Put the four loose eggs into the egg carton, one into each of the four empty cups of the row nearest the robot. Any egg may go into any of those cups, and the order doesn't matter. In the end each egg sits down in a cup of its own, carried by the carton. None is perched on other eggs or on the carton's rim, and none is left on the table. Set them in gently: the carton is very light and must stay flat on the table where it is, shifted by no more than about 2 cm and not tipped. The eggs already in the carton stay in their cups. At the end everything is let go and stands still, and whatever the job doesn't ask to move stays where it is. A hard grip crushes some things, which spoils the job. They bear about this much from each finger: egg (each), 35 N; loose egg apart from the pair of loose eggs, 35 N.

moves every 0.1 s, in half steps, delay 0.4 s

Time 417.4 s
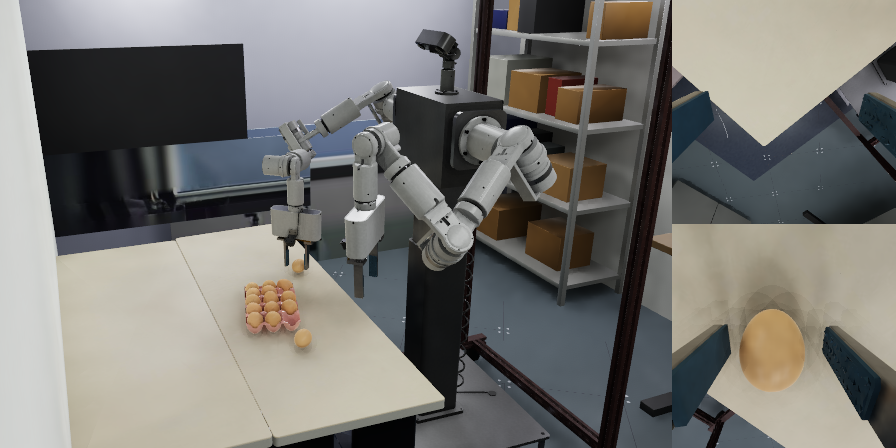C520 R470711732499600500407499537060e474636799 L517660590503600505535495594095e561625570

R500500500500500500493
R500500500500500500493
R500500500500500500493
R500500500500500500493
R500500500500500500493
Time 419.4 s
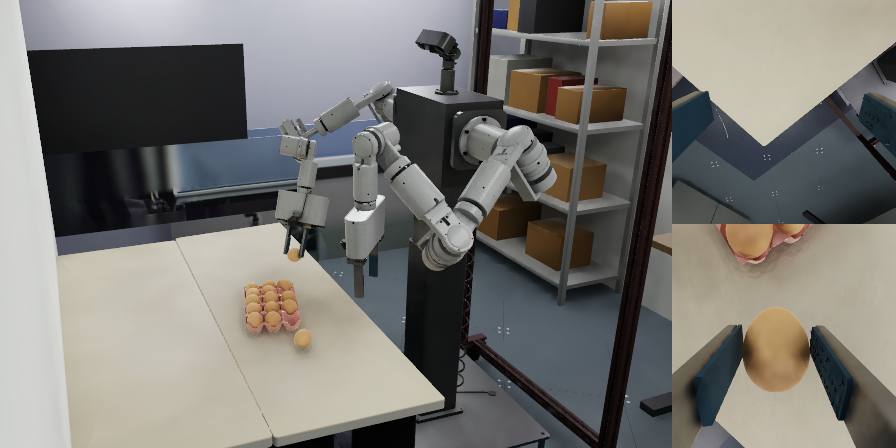C520 R468693713481591463409497541042e473636807 L517660590503600505535495594095e561625570

R500496494e495492502
hold
hold
hold
R497502490497500501500e504506499
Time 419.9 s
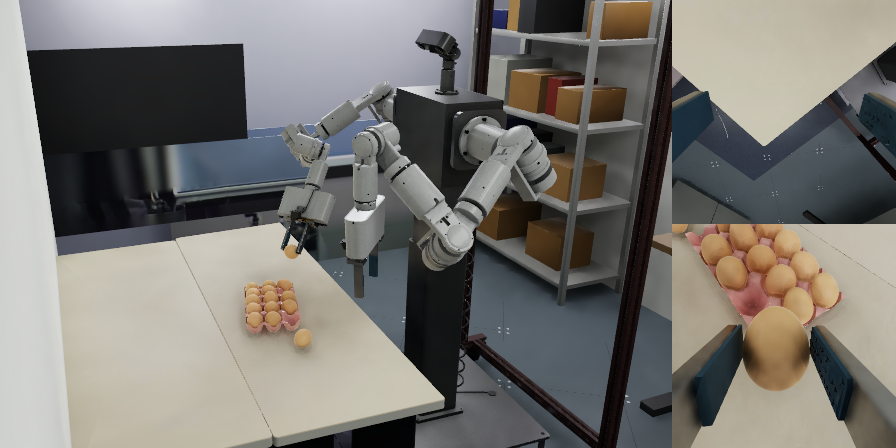C520 R468684699470576443411498545042e475641809 L517660590503600505535495594095e561625570

R491510467489502502500e517524495
R483518441479506505500e531544490
R484526428475506510500e546558485
R489530426474506512500e555564484
R497532433474504512500e561564484
R505530444479500511500e559556490
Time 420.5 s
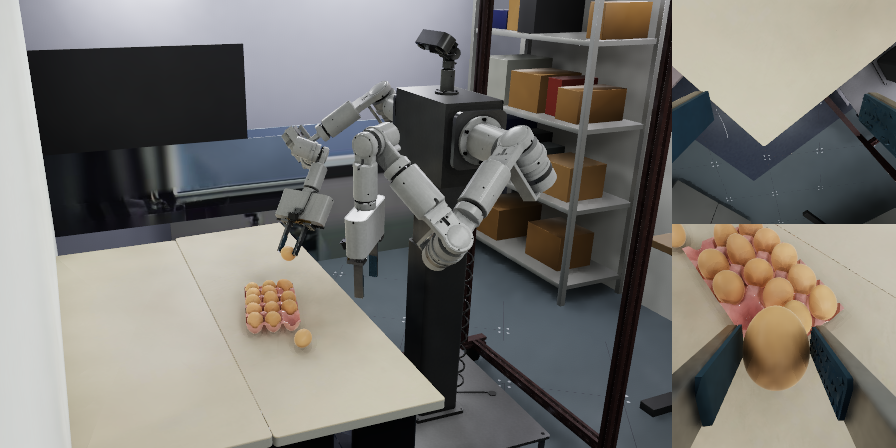C520 R465685694467572439412499547042e477644808 L517660590503600505535495594095e561625570

R510528461486500510500e548542492
R511516476491500507500e530524494
R505506491e513510498
hold
hold
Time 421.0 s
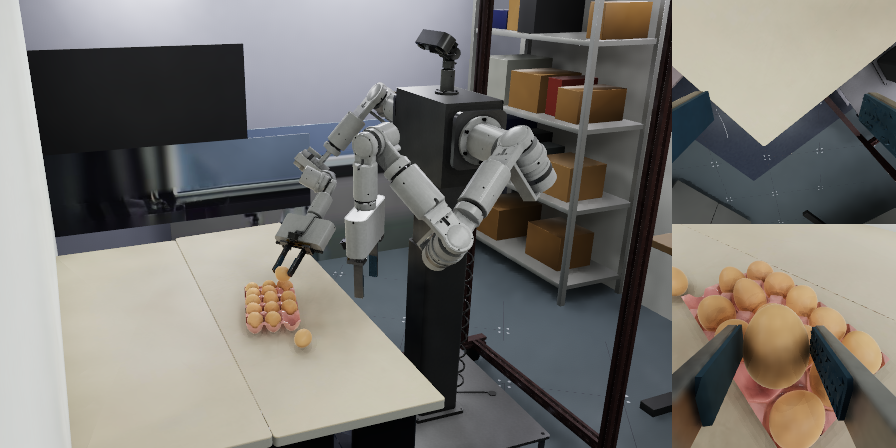C520 R463692678459554427413500549042e490658805 L517660590503600505535495594095e561625570

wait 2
R502508501
R504518499499500497500
R504520499
R503520499
R503522499
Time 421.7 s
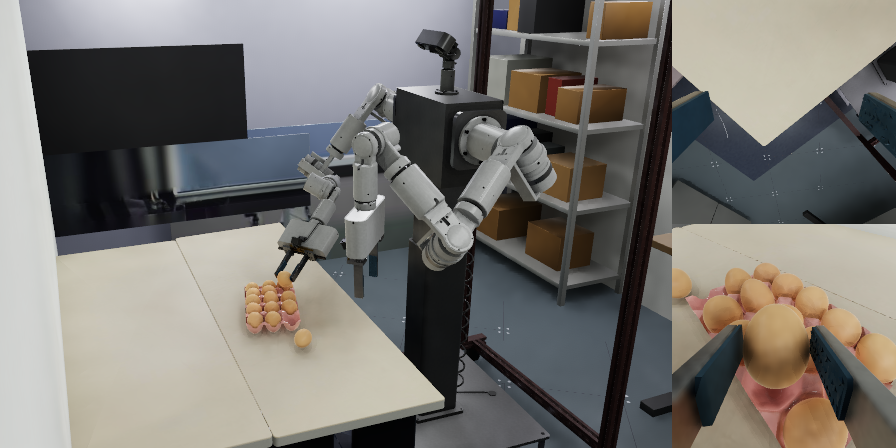C520 R464695675457550425413499549042e495661804 L517660590503600505535495594095e561625570

R502522501
R500516500
R500512500
R500506500500498500514
R500502500500498500509
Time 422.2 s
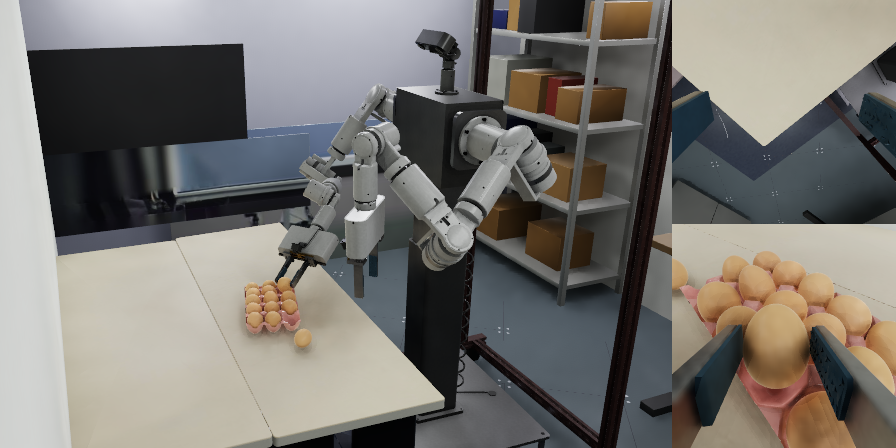C520 R465700674457550424413500549042e496663804 L517660590503600505535495594095e561625570

hold
hold
hold
hold
hold
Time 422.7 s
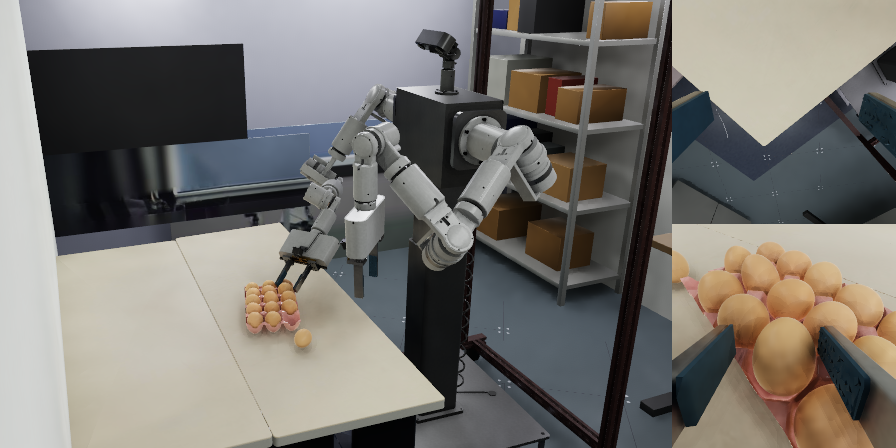C520 R466702674458550424413501548053e497663804 L517660590503600505535495594095e561625570

R500488500503500499500
R500476500505500498500
R496460511513500494500
R493448525519500490500
R485438546526500486540
R480436561532500482540
R476436572532500482531
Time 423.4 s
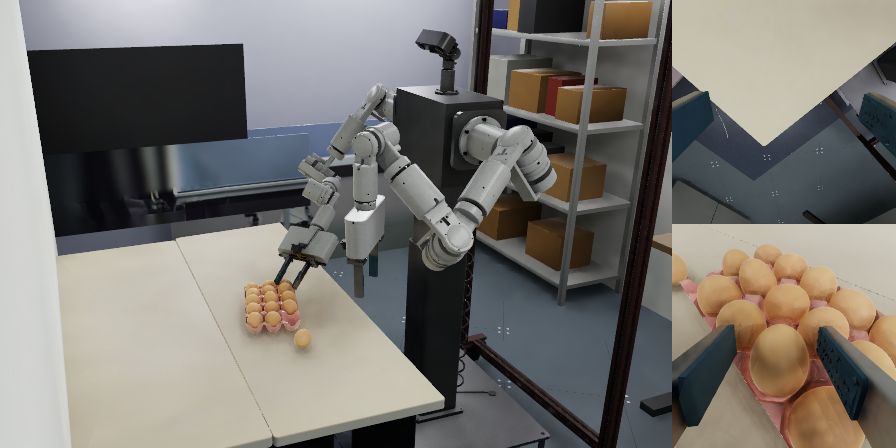C520 R465699675459554426413501549052e494660803 L517660590503600505535495594095e561625570

R477436581532500482518
R480446573532500482500
R479454563532500482500
R490476535519500490500
R498492506
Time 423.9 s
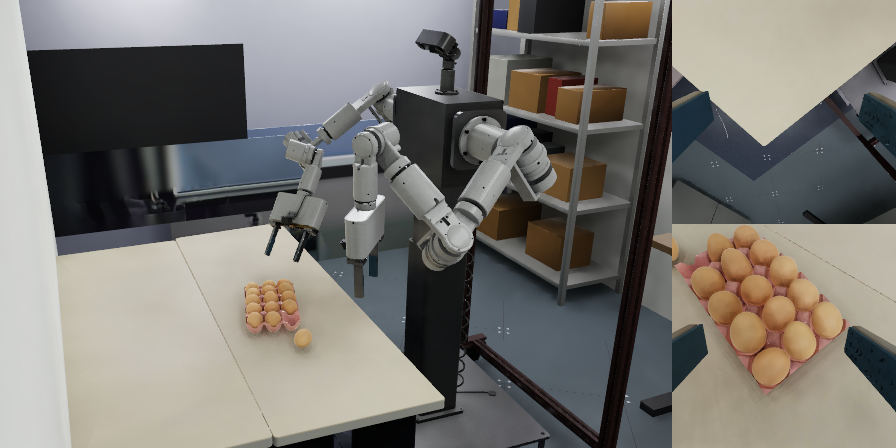C520 R461683690470577444413501549092e478642800 L517660590503600505535495594095e561625570

hold
hold
hold
L497502503500502500500e497500501
L488510510502508501500e494502506
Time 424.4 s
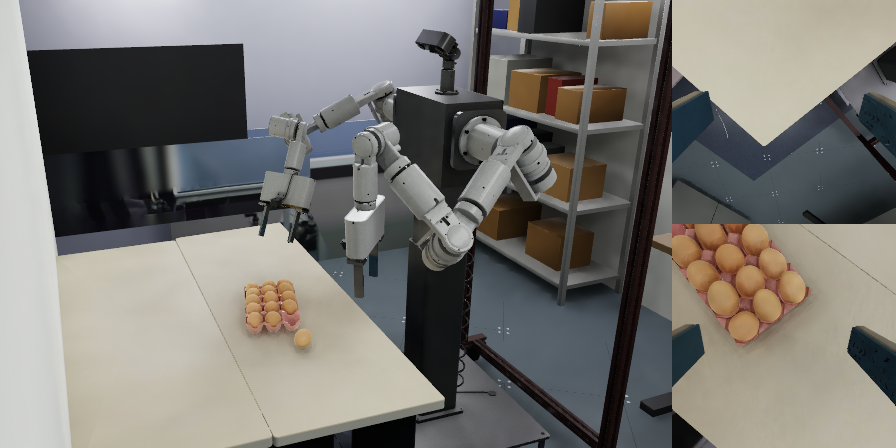C520 R457675701477588459413500550094e471629797 L517660590503600505535495594095e561625570

L475522521503516499500e486506514
L466530530503524499500e477508522
L457538537504530499500e475510527
L450546544504534499500e471510532
L444552548502538501500e467510537
L444558550499542502500e468510542
L444562550497544503500e467512543
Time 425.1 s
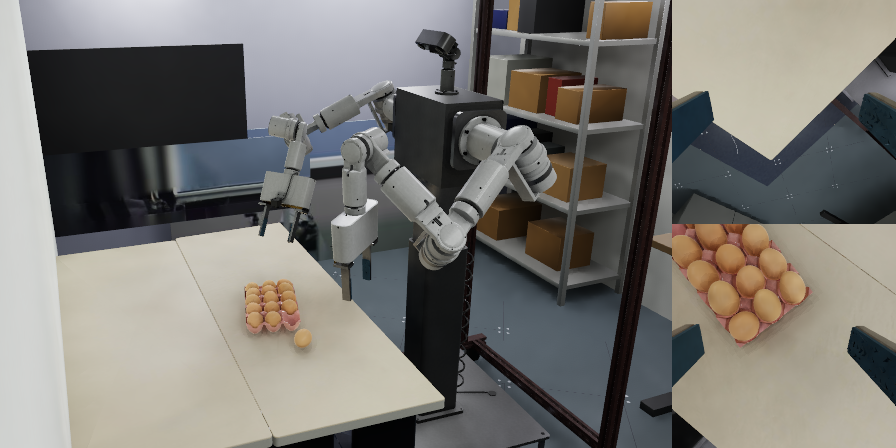C520 R457675701477588459413500550094e471629797 L510665595504600506549493587095e557626573

L445562546497546503500e468510546
L448560543495548502500e468508548
L451558542493546502500e470506549
L455554537492544504500e475506546
L459546532492542504500e479506541
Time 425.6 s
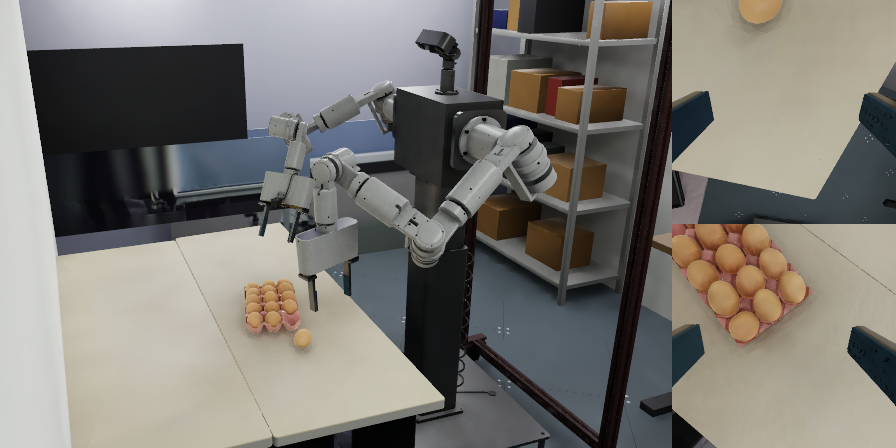C520 R457675701477588459413500550094e471629797 L495681608505600504580494560095e549628584

L464538528492538504500e482502538
L473530522492530504500e485502531
L480522514493522502500e489500524
L488512509496514501500e492500516
L497504503e498500506
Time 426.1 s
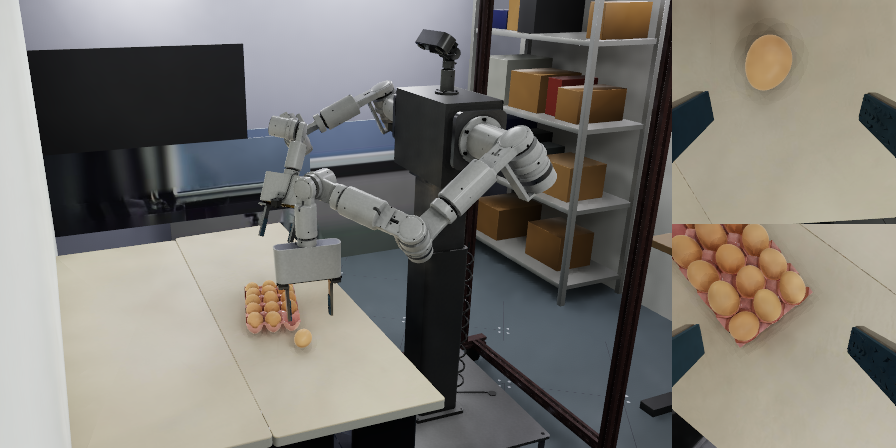C520 R457675701477588459413500550094e471629797 L483695617502600496598499521095e542630596

hold
hold
hold
hold
L499510502500504500495
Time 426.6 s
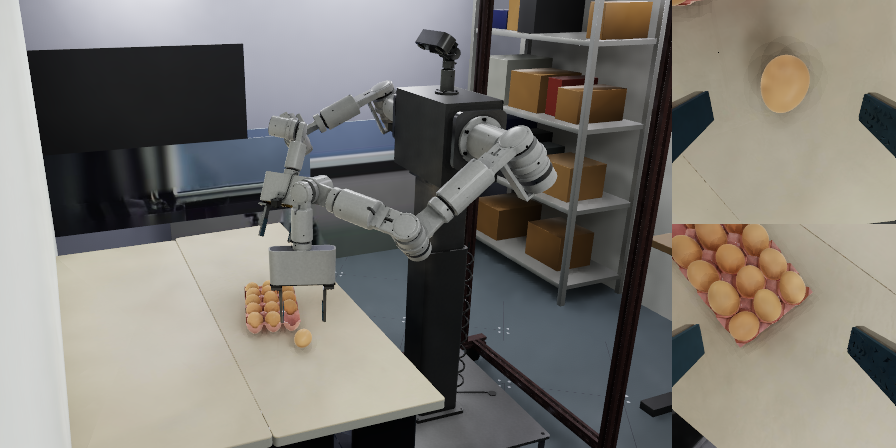C520 R457675701477588459413500550094e471629797 L479699620500600491600500506095e540631600

L499518504500508500495
L499522504501508498493
L499522502500506500493e506526517
L499520502500506500493e508532518
L501522503500504500493
L499522502500502500493
L502524501500502500493
L500522500500500500493
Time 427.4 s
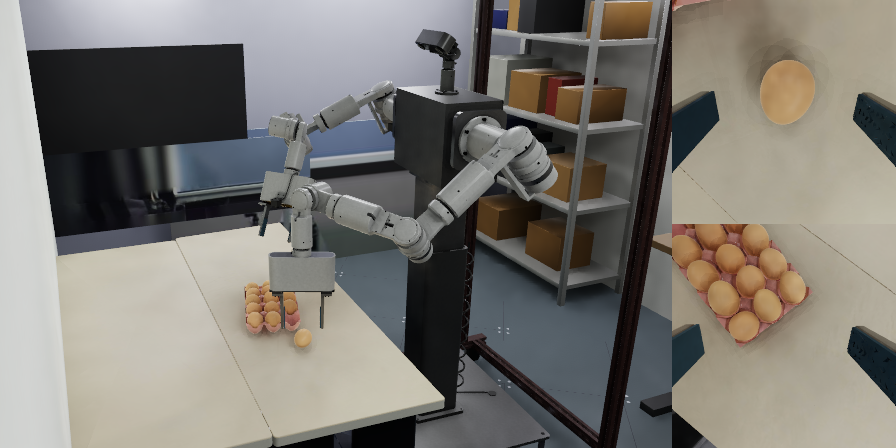C520 R457675701477588459413500550094e471629797 L479703620500600491600500501088e541634602

L500522500500500500493
L500516500500500500493e505518515
L500512500500500500493e505518515
L502508501500500500493
L502502501500500500493
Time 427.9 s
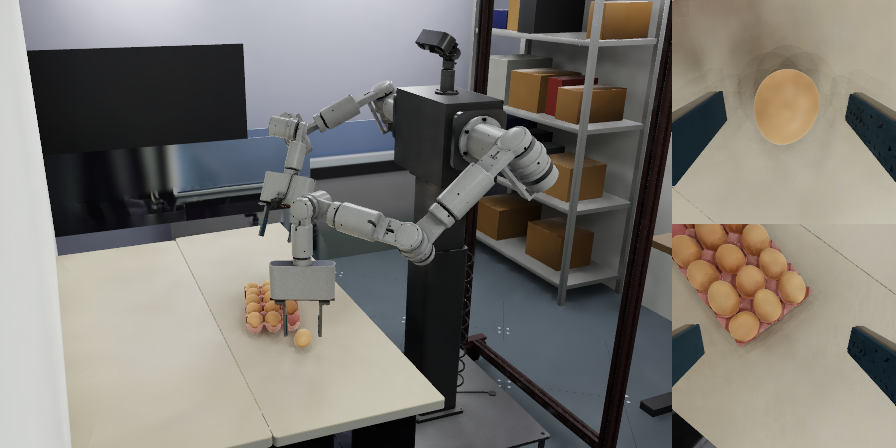C520 R457675701477588459413500550094e471629797 L479710621500600491600500498076e542637604

L500500500500500500493
L500500500500500500493
L500500500500500500493
L500500500500500500493
L500500500500500500493
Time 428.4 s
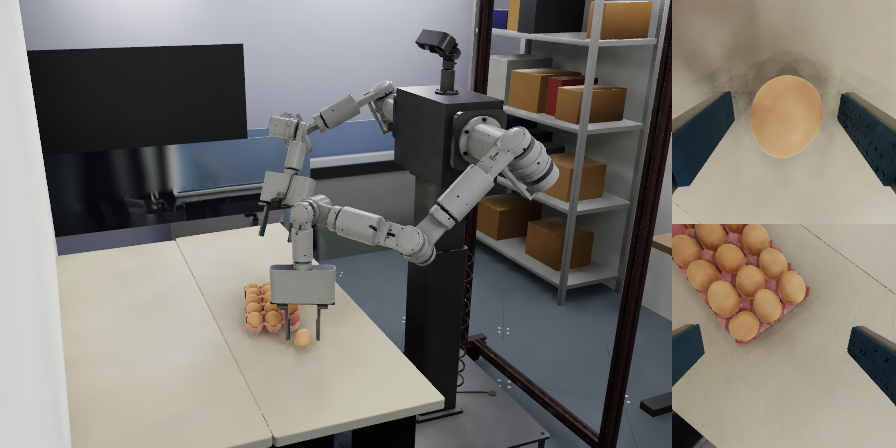C520 R457675701477588459413500550094e471629797 L479712621500600491600500498066e543640606

L500500500500500500493
L500500500500500500493
L500500500500500500493
L500500500500500500493
L500500500500500500493
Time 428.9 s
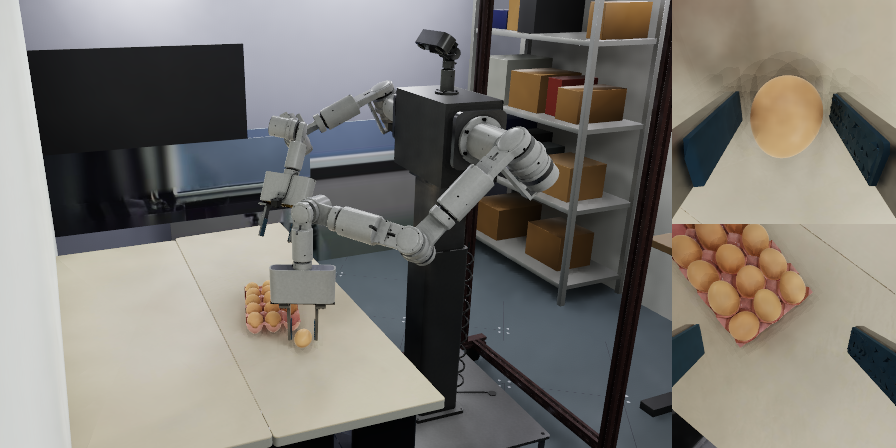C520 R457675701477588459413500550094e471629797 L479712621500600491600500498056e543640606

L500500500500500500493
L500500500500500500493
L500500500500500500493
L500500500500500500495
L500500500500500500495
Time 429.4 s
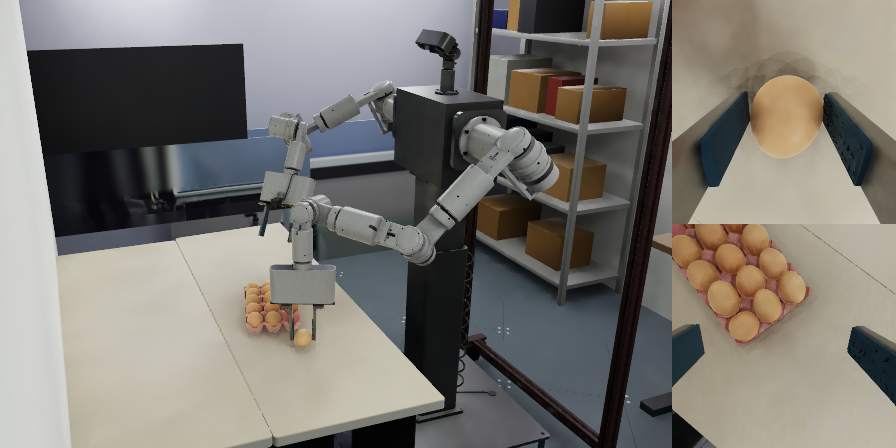C520 R457675701477588459413500550094e471629797 L479712621500600491600500498046e543640606

L500494500502498501507
L500488500504498501500
L499480504511492504500
L496476505517486506500
L494476511523484508500
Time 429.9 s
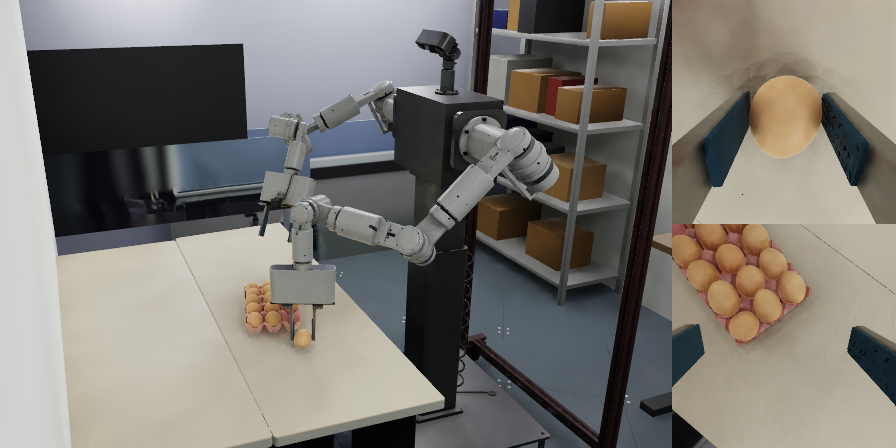C520 R457675701477588459413500550094e471629797 L479712621499600492600501498044e543640605

L492476516526480511500
L492480516528478512500
L491482518528480510500
L492486521528480510500
L491486520528478512500
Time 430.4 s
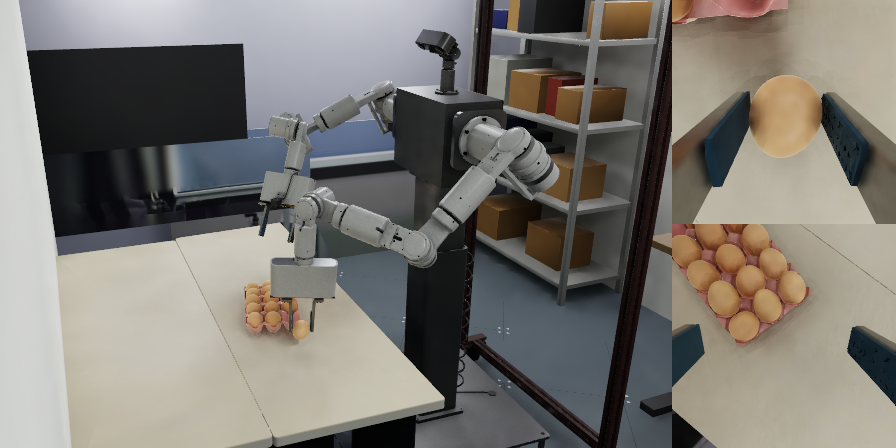C520 R457675701477588459413500550094e471629797 L478706623493600506599506510044e546642601

L491486518526478511500
L491486520528480512500
L491488520528480510500
L493488519528478510500
L492486521528478512500
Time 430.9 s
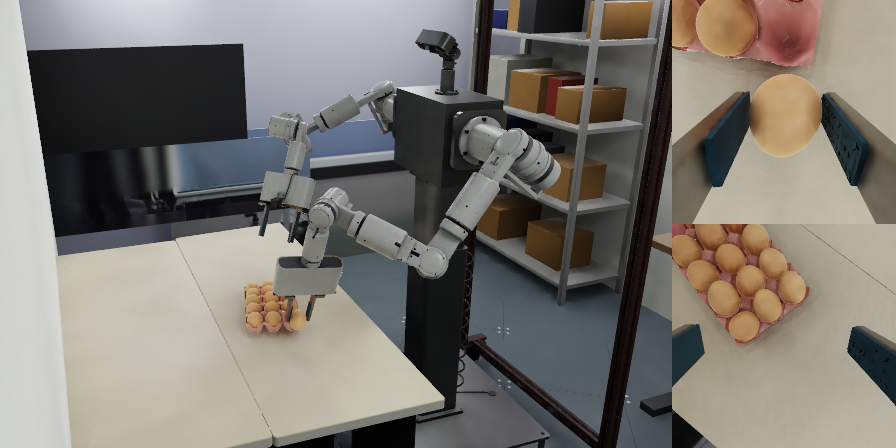C520 R457675701477588459413500550094e471629797 L475701628479593529594512532044e555650597

L491486518528478510500
L491486518528480510500
L492486521528480512500
L492486521528478512500
L492488521528478510500
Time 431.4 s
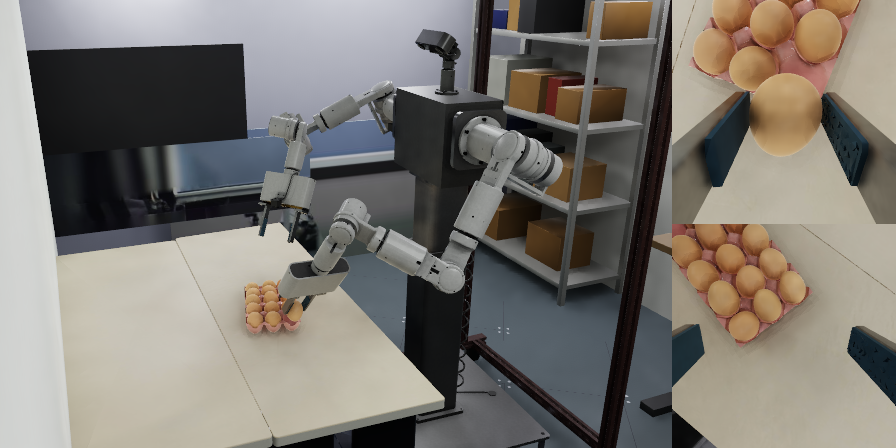C520 R457675701477588459413500550094e471629797 L472697633461580546584510554044e566660598

L493488519528480510500
L491486518528480512500
L494488517528478510500
L494490517528478510500
L497496509515488505500
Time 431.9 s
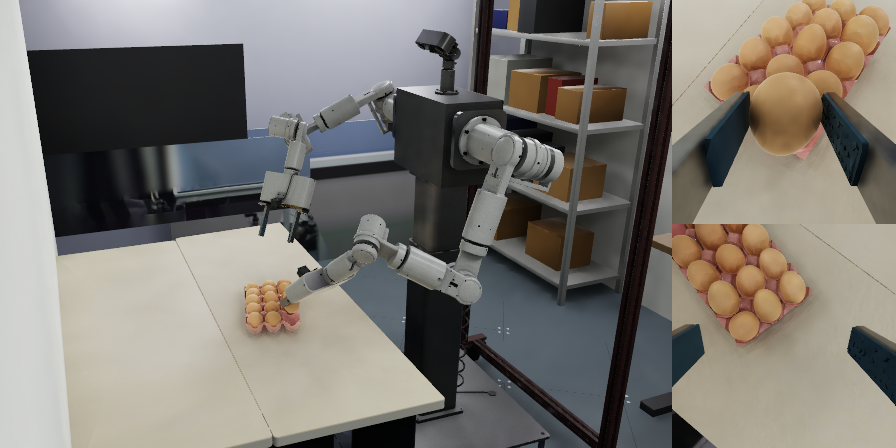C520 R457675701477588459413500550094e471629797 L470693638443561555570502571044e578670606

hold
hold
hold
L498508499
L499518497
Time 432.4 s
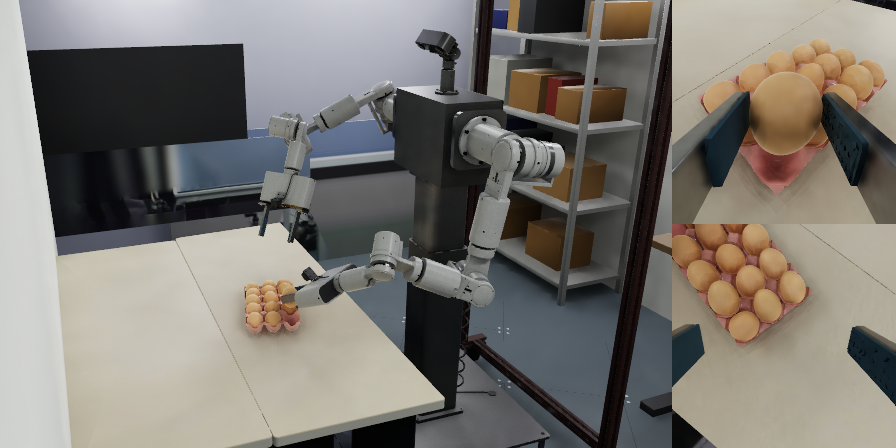C520 R457675701477588459413500550094e471629797 L469692642430545556559491580044e587677617

L499522497501502503500
L498522499
L500520500
L500520500
L500522500
L502522501
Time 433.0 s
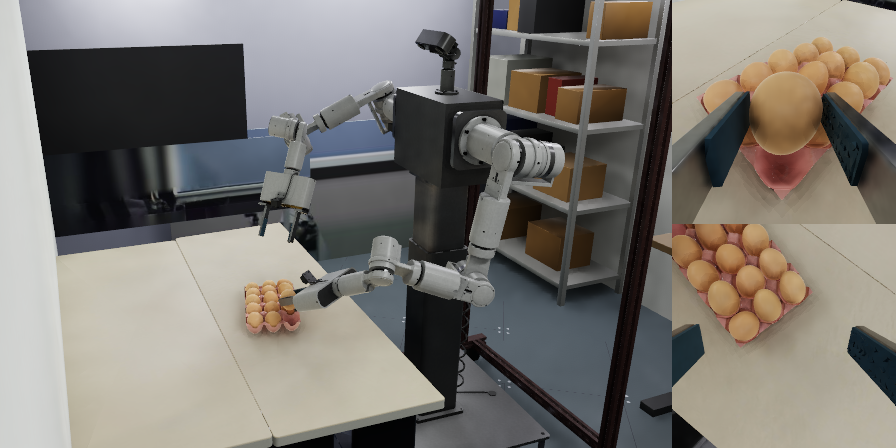C520 R457675701477588459413500550094e471629797 L468694642430543557559492580044e587677617

L502516501
L500512500
L499506502500500500514
L500502500500500500509
hold
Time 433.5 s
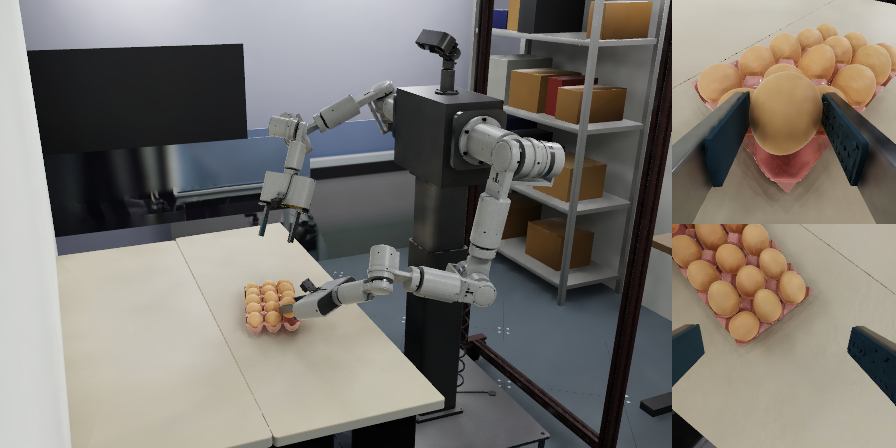C520 R457675701477588459413500550094e471629797 L468700642430543557560492580044e588677617

hold
hold
hold
L500488500499500497500
L500476500495500496500
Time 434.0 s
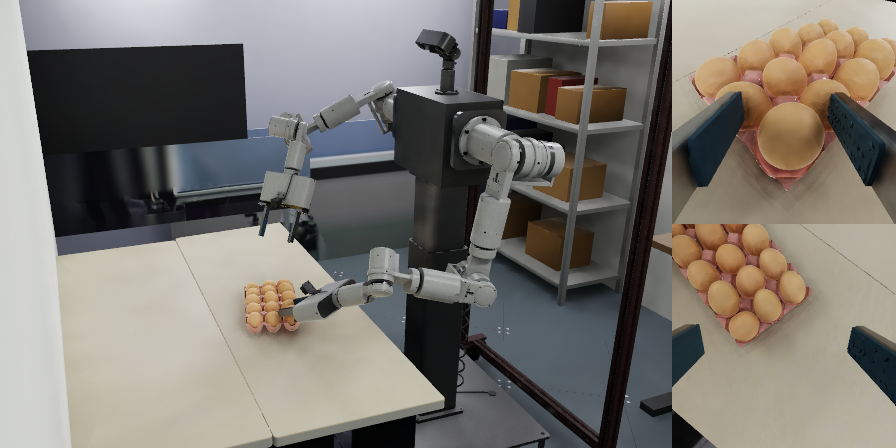C520 R457675701477588459413500550094e471629797 L468701642430543557560492580054e588677617

L505462487489500490500
L510450474485500484500
L519440454478502479540
L526438439475502474540
L529436427474502473528
L534440423474502473516
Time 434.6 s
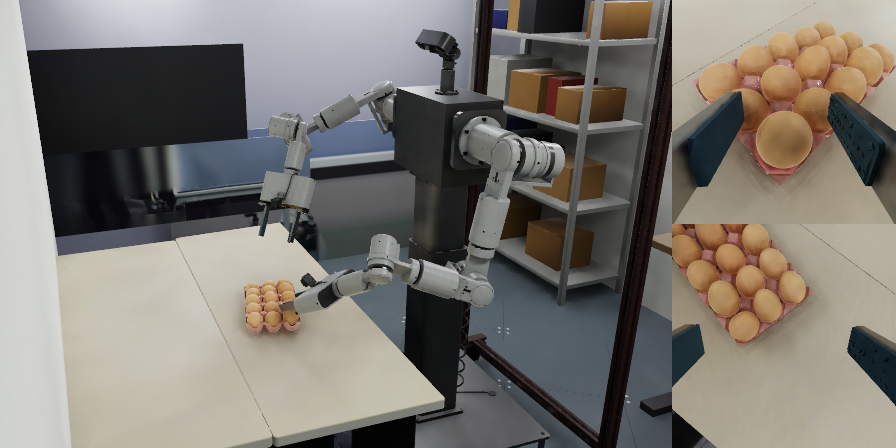C520 R457675701477588459413500550094e471629797 L469695641433550555559491581054e585675614

L530448428474502473500
L527456437472502471500
L515474465484502486500e461458484
L501490492e490494505
hold
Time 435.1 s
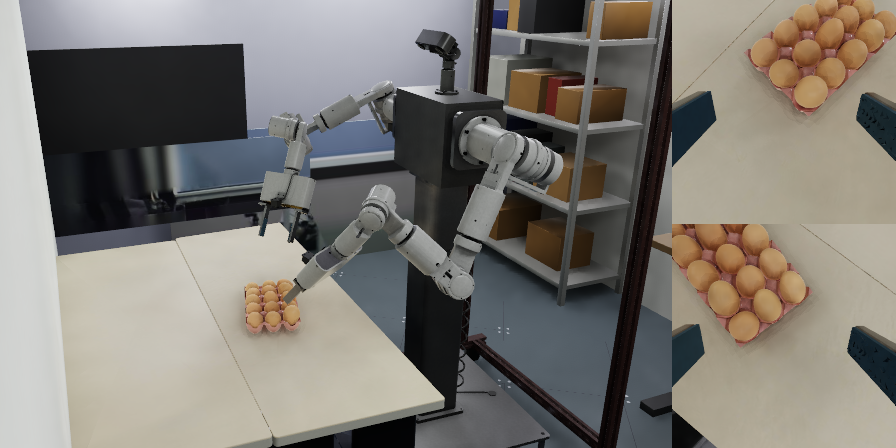C520 R457675701477588459413500550094e471629797 L477680623450577540558495581092e570663599

hold
hold
hold
hold
hold
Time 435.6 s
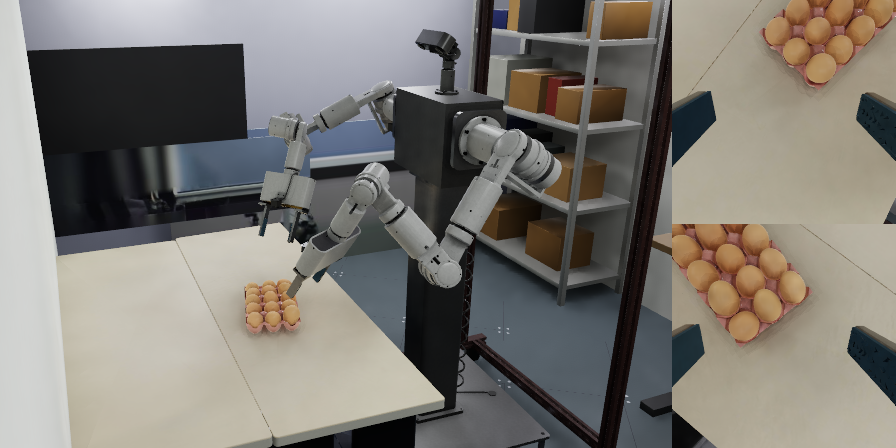C520 R457675701477588459413500550094e471629797 L479674617457584533559498581092e562654594

hold
hold
hold
hold
hold
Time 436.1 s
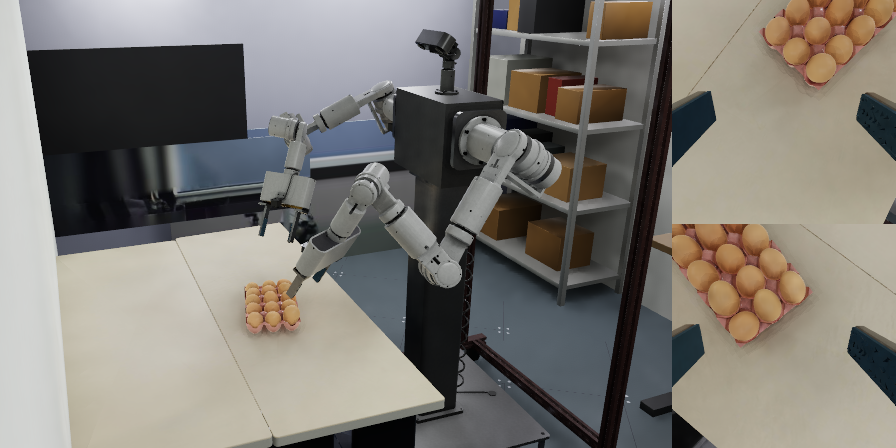C520 R457675701477588459413500550094e471629797 L480674617457584533559498581092e562654594

hold
hold
hold
hold
hold
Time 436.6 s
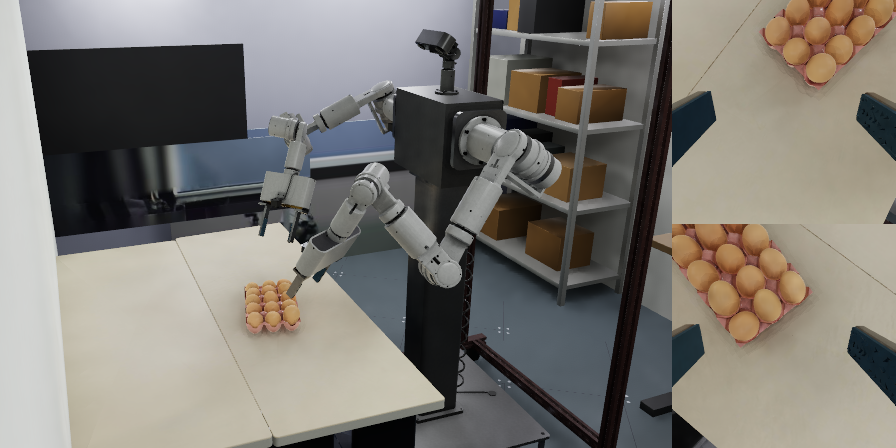C520 R457675701477588459413500550094e471629797 L480674617457584533559498581092e562654594

done
